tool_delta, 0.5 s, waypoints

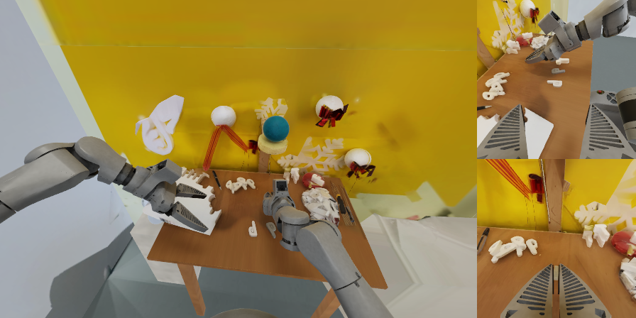R 134 598 562, -1 54 84, 100 -1 1, 9. L -112 496 396, 69 72 12, 16 0 -99, 119. Base. Camera 646, 0 59 81, 100 0 0

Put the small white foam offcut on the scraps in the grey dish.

R508637458479500516493 L500500500500500500500 B500500500
